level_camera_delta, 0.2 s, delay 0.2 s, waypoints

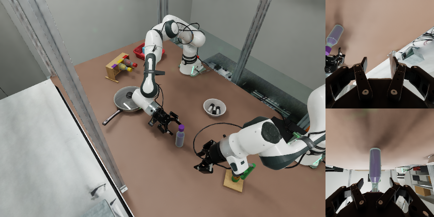R 88 975 660, 76 34 -55, 59 0 81, 88. L 152 781 365, -49 86 14, -29 -1 -96, 59. Camera 1100, 0 76 65, 100 0 0

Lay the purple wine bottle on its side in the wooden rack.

R524512476500502500499 L500500500500500500499
